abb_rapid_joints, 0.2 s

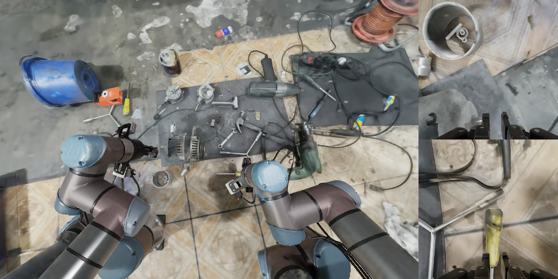R joints 107 -103 143 -130 -91 -73, 253 -105 76, 0 0 -100, -100 -1 0, 16. L joints 66 -109 144 -136 -92 -6, 358 294 122, 18 -12 -98, 32 95 -6, 17. Camera 258 40 739, 23 1 -97, 0 -100 -1
T_ROB_R: MoveAbsJ [106.9,-103.1,142.9,-129.6,-90.6,-72.9], vmax, fine, tool0;
T_ROB_R: g_MoveTo 16.4;
T_ROB_L: MoveAbsJ [65.8,-109.3,143.5,-136.0,-92.0,-5.8], vmax, fine, tool0;
T_ROB_L: g_MoveTo 16.5;

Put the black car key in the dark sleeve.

T_ROB_R: g_MoveTo 16.2;
T_ROB_L: MoveAbsJ [80.3,-89.9,135.9,-156.1,-100.5,22.1], vmax, fine, tool0;
T_ROB_L: g_MoveTo 16.7;
